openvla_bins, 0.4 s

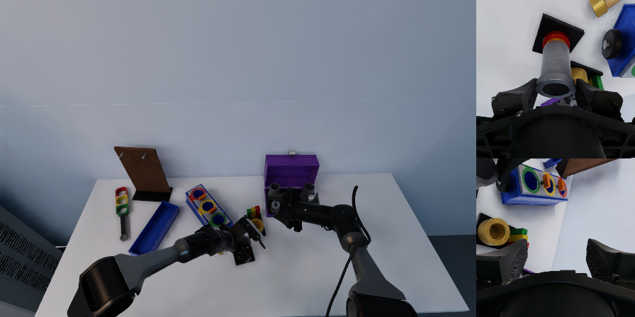R 123 156 790, -71 -2 71, -24 -94 -26, 65. L 19 289 832, 43 33 84, -60 -59 54, 52. Camera 916, 0 -67 -74

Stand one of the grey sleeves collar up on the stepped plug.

128 128 128 128 128 128 167 128 129 129 128 128 128 189
